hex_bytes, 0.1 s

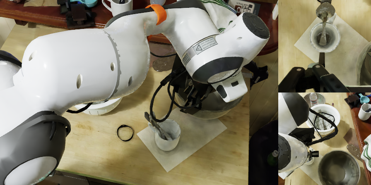R 136 770 476, -28 96 7, 25 0 97, 60. Camera 1025, 0 84 55, 100 0 0

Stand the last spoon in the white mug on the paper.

7FC7FE7FE7F97F9807505
